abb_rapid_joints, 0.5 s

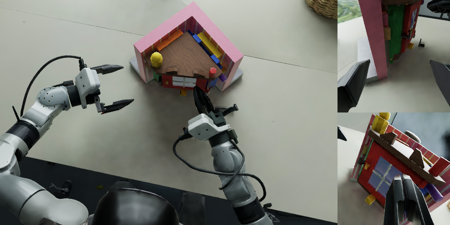R joints -14 -34 24 -25 3 12 4, 340 -44 158, 82 57 2, 48 -71 52, 0. L joints -45 73 -67 14 -76 -23 -44, 334 128 121, 49 -85 -19, -87 -50 0, 82. Camera 77 -32 936, 25 5 -97, 20 -98 0
T_ROB_R: MoveAbsJ [-14.2,-34.0,23.9,-24.9,3.4,12.2,4.4], vmax, fine, tool0;
T_ROB_R: g_MoveTo 0.0;
T_ROB_L: MoveAbsJ [-45.2,73.4,-67.1,14.2,-75.6,-23.4,-44.1], vmax, fine, tool0;
T_ROB_L: g_MoveTo 81.8;

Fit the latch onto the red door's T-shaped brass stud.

T_ROB_R: MoveAbsJ [-17.5,-45.5,25.2,-20.6,-0.9,5.0,13.1], vmax, fine, tool0;
T_ROB_R: g_MoveTo 20.0;
T_ROB_L: g_MoveTo 83.0;
